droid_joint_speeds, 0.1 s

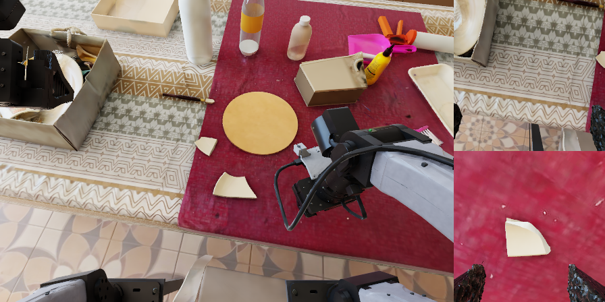R joints 10 78 43 -56 0 -8, 193 -193 34, -2 0 -100, 31 -95 0, 61. L joints 11 77 98 -85 6 11, 273 271 293, 44 -1 -90, -2 -100 0, 94. Camera 54 3 551, 46 -1 -89, 1 -100 1

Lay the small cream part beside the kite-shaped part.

[0.00, 0.01, 0.00, 0.00, 0.00, 0.00, 0.35, 0.00, 0.00, 0.00, 0.00, 0.00, 0.00, 0.00]
